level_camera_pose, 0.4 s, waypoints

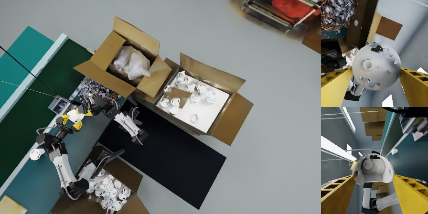R -521 917 106, -94 2 -34, 4 100 -5, 76. L -568 915 65, 53 13 84, -24 -92 30, 93. Camera 1267, 0 99 16, 100 0 0
R370729277406502466504600495076 L358729266553513584476408530093

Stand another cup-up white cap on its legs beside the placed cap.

R370729277405502467504600495070 L357728267550514585475408530094
